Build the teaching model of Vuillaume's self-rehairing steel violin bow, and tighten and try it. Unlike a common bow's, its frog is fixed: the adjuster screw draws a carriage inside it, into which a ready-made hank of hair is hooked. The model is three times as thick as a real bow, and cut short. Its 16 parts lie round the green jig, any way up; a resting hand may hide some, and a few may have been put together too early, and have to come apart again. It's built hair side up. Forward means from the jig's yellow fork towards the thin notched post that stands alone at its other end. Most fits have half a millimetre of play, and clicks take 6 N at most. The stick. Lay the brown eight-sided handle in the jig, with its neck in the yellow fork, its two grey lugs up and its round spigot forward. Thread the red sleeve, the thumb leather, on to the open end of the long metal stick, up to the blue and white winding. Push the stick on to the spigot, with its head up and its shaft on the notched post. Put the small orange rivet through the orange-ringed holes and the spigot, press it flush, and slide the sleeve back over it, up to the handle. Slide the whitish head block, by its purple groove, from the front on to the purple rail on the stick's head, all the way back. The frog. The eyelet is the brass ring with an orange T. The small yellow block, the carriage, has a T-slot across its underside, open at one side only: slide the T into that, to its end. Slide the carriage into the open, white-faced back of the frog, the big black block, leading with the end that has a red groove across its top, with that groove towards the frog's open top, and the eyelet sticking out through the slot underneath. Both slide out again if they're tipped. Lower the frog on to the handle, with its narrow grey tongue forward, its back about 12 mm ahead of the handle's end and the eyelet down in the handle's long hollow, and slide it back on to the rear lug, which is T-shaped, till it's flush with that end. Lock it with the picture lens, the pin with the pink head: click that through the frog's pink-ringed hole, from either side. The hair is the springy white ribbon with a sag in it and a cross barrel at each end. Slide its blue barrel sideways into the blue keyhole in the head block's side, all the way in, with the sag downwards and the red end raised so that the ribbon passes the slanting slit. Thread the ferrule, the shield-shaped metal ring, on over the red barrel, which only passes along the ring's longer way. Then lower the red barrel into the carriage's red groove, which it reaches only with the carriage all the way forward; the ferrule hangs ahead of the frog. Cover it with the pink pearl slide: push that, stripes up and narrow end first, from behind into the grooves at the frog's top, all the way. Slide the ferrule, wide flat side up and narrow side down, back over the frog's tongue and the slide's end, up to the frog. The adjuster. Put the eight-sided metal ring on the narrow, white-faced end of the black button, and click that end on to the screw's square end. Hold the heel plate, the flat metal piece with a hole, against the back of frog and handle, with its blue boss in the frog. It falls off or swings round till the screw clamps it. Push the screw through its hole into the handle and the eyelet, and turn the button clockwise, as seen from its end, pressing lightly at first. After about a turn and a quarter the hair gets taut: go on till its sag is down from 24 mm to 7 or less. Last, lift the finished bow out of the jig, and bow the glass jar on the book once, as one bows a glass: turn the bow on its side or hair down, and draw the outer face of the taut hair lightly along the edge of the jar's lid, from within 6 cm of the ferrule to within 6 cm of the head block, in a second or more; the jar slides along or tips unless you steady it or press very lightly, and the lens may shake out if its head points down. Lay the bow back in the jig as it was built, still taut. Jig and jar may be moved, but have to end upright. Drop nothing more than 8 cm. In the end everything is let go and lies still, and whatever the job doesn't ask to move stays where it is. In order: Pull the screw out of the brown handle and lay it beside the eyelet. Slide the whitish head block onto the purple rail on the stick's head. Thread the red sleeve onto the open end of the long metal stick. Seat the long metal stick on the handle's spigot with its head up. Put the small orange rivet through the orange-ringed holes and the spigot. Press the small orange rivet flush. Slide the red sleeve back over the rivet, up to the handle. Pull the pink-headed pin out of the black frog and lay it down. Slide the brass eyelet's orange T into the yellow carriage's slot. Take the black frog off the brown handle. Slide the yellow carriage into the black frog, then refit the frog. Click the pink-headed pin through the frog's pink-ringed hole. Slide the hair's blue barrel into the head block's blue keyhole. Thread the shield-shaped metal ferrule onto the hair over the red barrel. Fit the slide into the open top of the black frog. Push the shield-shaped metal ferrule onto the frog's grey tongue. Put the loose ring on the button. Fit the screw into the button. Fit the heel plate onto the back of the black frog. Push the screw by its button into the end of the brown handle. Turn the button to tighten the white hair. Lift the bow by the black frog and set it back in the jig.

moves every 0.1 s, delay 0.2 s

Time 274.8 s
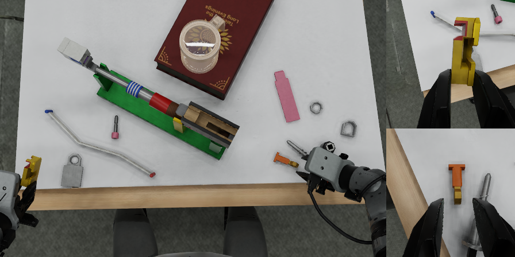C579 R555730274442576528540497592028e574668225 L424705264513576564597502477019e424656193

L498501498
R495506503 L498500499
R491511505
R491514505
R494513503
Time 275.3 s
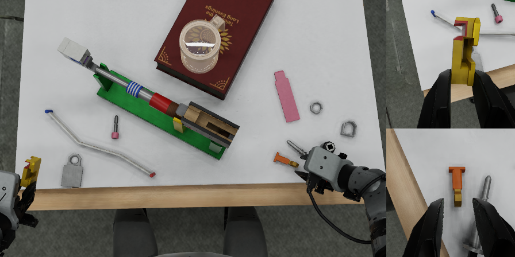C579 R553731276441575529540497592028e574669226 L424705264513576563597502477019e424656193

R496509502
R496508501
R496508501
R495508502
